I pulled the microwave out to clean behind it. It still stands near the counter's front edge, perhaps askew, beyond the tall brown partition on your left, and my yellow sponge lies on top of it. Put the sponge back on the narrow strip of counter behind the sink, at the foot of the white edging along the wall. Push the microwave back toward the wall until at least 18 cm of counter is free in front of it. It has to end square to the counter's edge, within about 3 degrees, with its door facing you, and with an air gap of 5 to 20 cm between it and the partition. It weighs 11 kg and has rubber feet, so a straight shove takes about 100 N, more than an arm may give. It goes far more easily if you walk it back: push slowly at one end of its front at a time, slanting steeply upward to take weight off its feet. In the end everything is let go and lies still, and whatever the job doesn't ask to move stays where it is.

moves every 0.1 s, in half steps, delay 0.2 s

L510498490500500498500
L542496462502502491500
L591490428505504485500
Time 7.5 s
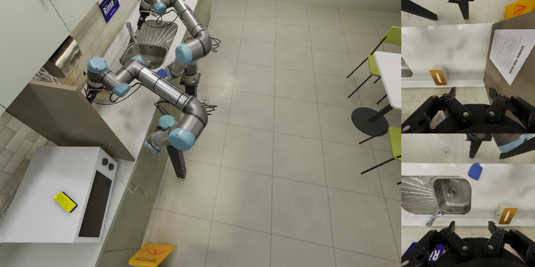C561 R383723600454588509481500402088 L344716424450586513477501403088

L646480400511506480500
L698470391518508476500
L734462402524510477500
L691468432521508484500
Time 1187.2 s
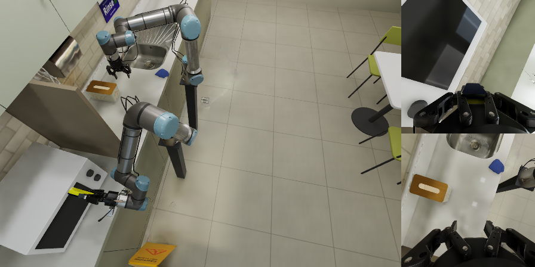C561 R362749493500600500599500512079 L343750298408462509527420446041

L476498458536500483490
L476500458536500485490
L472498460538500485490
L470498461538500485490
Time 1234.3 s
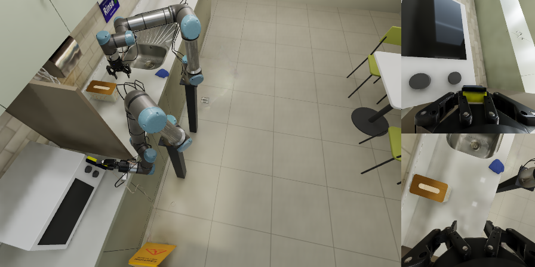C561 R362749493500600500599500512079 L345765345411455497545411501037

L499496508499504504490
L499496506
L497498507
L497498507
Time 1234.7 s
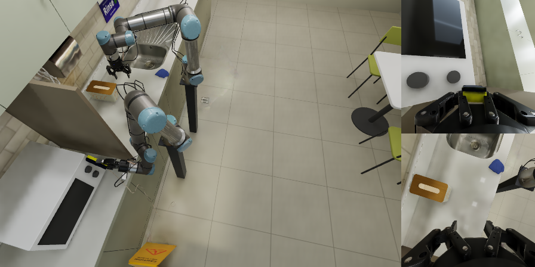C561 R362749493500600500599500512079 L345764346411454499546411501037

L497498505
L497498505
L497498505
L496498503
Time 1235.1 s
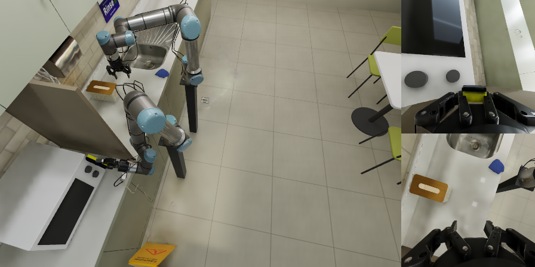C561 R362749493500600500599500512079 L344764346412453500547412501037

L496498503
L497496505
L497496505
L497496505
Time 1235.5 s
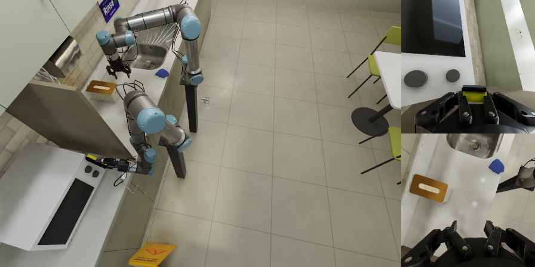C561 R362749493500600500599500512079 L344764347412453500547412500037

L495494505
L495494505
L495494505
L495494505
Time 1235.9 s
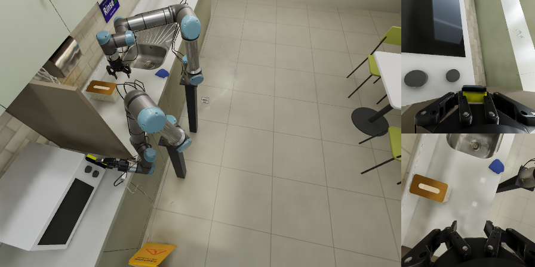C561 R362749493500600500599500512079 L344764347412453499547412500037

L495494505
L495496505
L495496505
L495496505
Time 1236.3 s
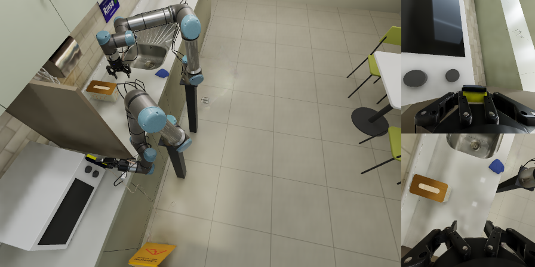C561 R362749493500600500599500512079 L344763347412453499547412500037

L495496505
L495496505
L495498505
L495498505
L495498505
L495498505
L495498505
L494498503
L493496505
L493496505
L493496505
L493496505
L493496507
L491494508
L491494508
L491496508
L491496508
L491494508
L491494508
L491494508
L491494508
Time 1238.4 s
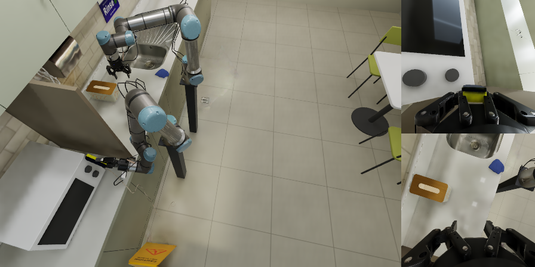C561 R362749493500600500599500512079 L344763347412453499547412500037

L491494508
L491496508
L491496508
L493496505
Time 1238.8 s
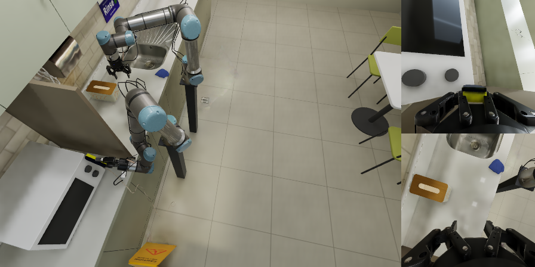C561 R362749493500600500599500512079 L344763348412453499547412500037

L493496505
L493496505
L493496505
L493496505
L493496505
L492496503
L493496505
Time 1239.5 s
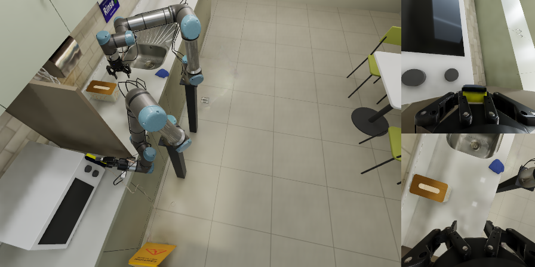C561 R362749493500600500599500512079 L344762348412453499547412500037

L493496505
L492498503
L492498503
L492498503
L492498503
L492498503
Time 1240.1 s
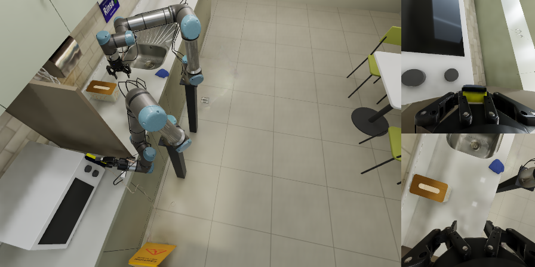C561 R362749493500600500599500512079 L343762348412453499547412500037

L493496505
L491496506
L491496506
L491496508
L489496506
L489496508
L489496508
L489496508
L487496508
L489496508
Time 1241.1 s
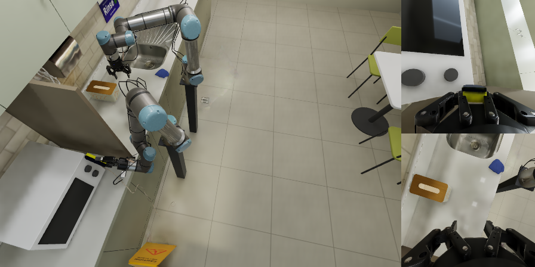C561 R362749493500600500599500512079 L343762348412453499547412500037

L489496508500504500490
L487496508
L489496508
L489494508
L487494506
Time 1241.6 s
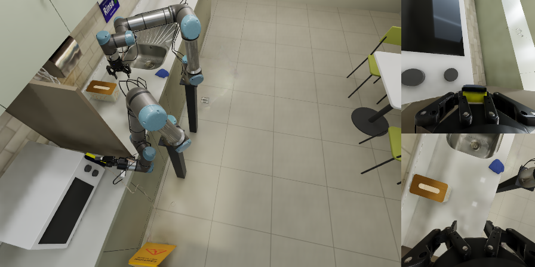C561 R362749493500600500599500512079 L343762349412453499547412500037

L487494506
L487494508
L487494506
L485494509
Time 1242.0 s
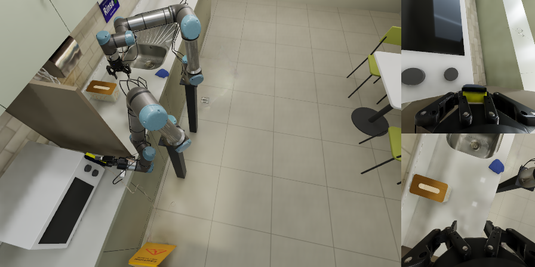C561 R362749493500600500599500512079 L343762349411454500546411499037

L485496507
L500500500
hold
hold
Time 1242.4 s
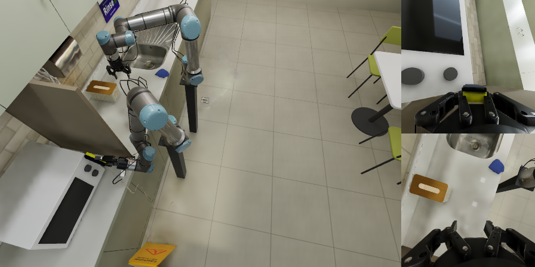C561 R362749493500600500599500512079 L343762350411454500546411499037

hold
hold
hold
hold
hold
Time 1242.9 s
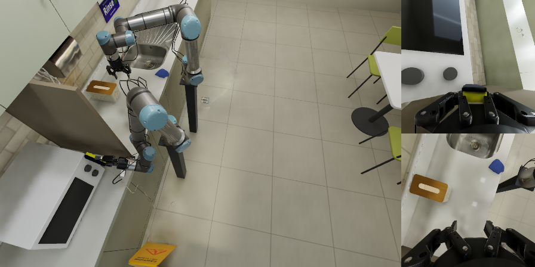C561 R362749493500600500599500512079 L343762350412453500547412499037

hold
L504500497
L506500497
L509500496
L509502496
L508504497
L508506497502502500490
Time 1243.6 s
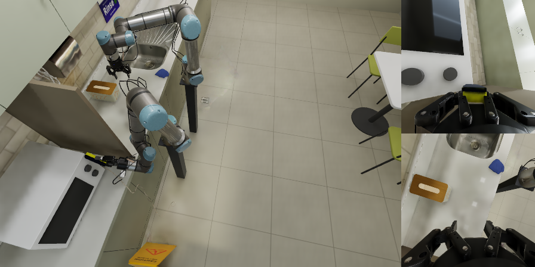C561 R362749493500600500599500512079 L343761349412453501547412499037

L506508497
L506508497500504500490
L504508497
L502506498500506500490
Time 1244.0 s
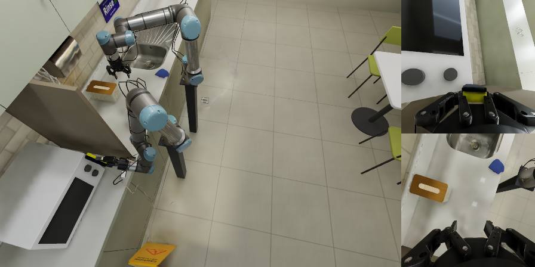C561 R362749493500600500599500512079 L344762349412453501547412499037

L502508498
L502506498
L502508498500504500490
L502508498
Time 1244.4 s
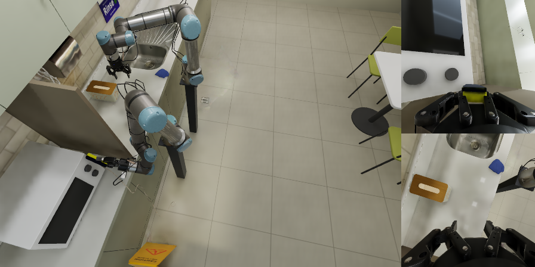C561 R362749493500600500599500512079 L344763349412453503547412498037

L502508498500506500490
L502508498
L502506498
L502504500
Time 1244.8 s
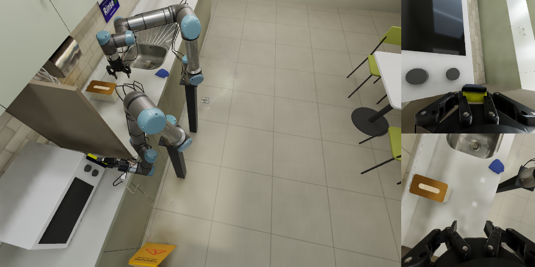C561 R362749493500600500599500512079 L345764349412453505547412497037

hold
hold
hold
hold
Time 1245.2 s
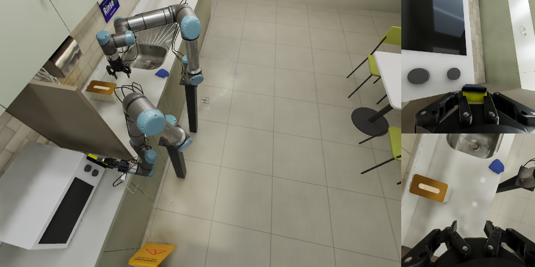C561 R362749493500600500599500512079 L345765348412453506547412496037

L498502498500502500490
L496502499
L494502499
L492502499
L492500499
L492500499500502500490
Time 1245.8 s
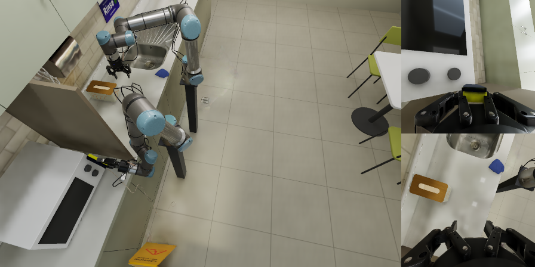C561 R362749493500600500599500512079 L345765348412453506547412496037

L492500501
L492500501
L494500501
L494500501
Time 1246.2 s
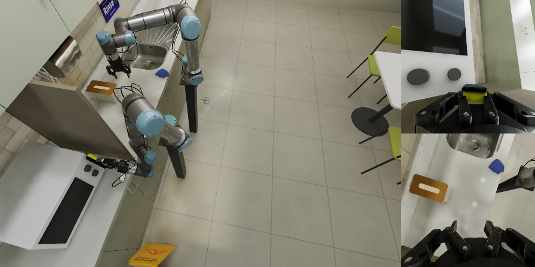C561 R362749493500600500599500512079 L344765348412453507547412496037

L494500503
L494498503
L496498503
L496496503
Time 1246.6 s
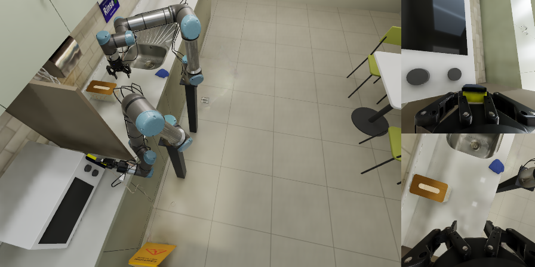C561 R362749493500600500599500512079 L343765348412453507547412496037

L496496503
L496496503
L497494505
L495494505
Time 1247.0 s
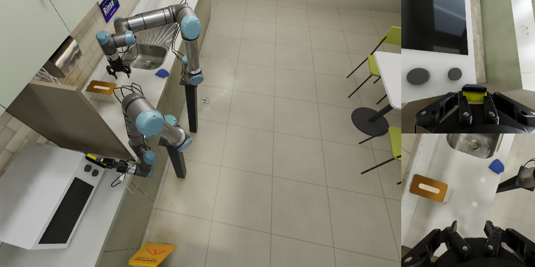C561 R362749493500600500599500512079 L343765348412453507546411495037

L495494505
L495492507
L493492507
L493492507
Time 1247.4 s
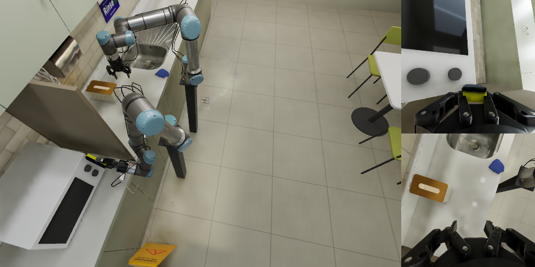C561 R362749493500600500599500512079 L343765348412454507546411495037

L493492507
L493494505
L493494505
L493494505
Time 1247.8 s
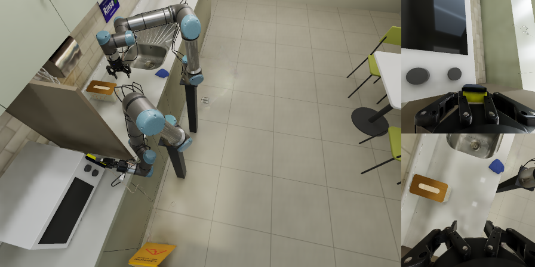C561 R362749493500600500599500512079 L343765349412454507546411495037

L493494505
L492494503
L492496503
L494496503
L494496503
L494496503
L494496503
L494496503
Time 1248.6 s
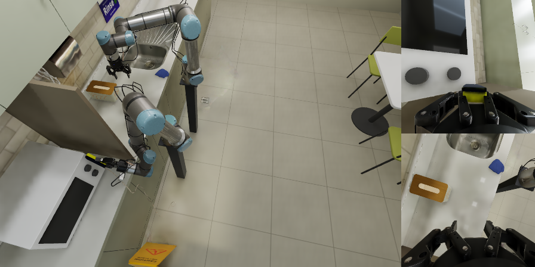C561 R362749493500600500599500512079 L343764349412453507546411495037

L494496503
L494496503
L494496503
L494496503
L494496503
L494496503
L493496505
L493496505
L493494505
L493494505
L493494505
L491496506
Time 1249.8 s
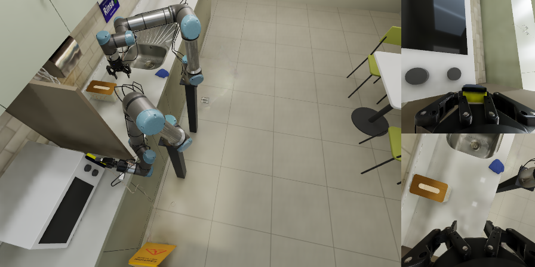C561 R362749493500600500599500512079 L343764349412453507546411495037

L491496506
L491494508
L491494508
L491494508
L491494508
L491494508
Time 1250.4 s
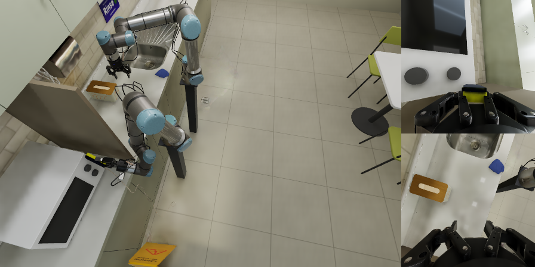C561 R362749493500600500599500512079 L342764349412454507546411495037

L491494508498502500490
L491494506
L493494505
L493494505
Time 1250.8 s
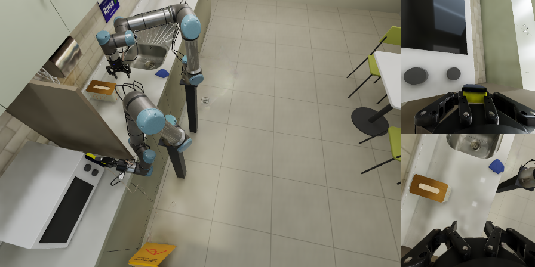C561 R362749493500600500599500512079 L342764350412454507546411495037

L491496504
L492496503
L492496503
L492496503
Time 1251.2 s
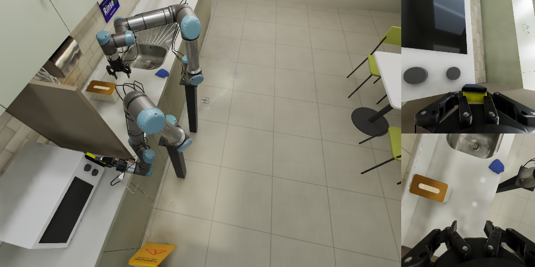C561 R362749493500600500599500512079 L342764350412454507546411496037

L491496504
L492496501
L492496501
L492496503
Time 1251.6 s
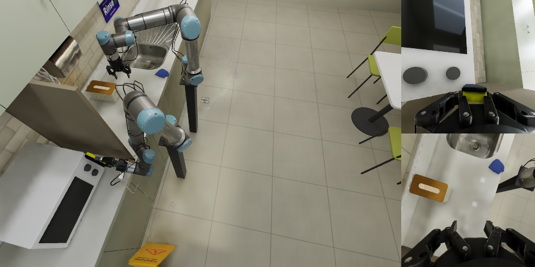C561 R362749493500600500599500512079 L342763350412454507546411496038

L492496503
L492498501
L492498501
L492498503
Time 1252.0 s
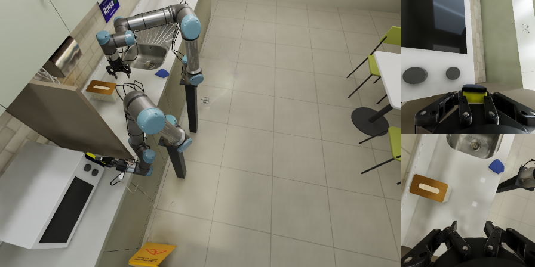C561 R362749493500600500599500512079 L342763350412454508546411496038

L492498503
L491498504
L492498503
L492496503
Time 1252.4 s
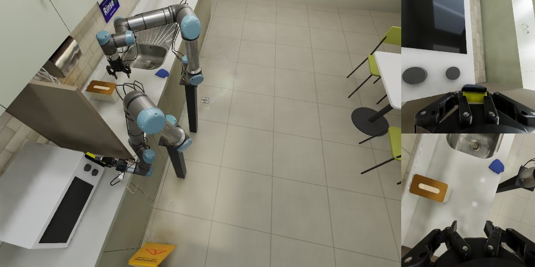C561 R362749493500600500599500512079 L342763350412454508546411496038

L491496506
L489496504
L489496506
L491496506
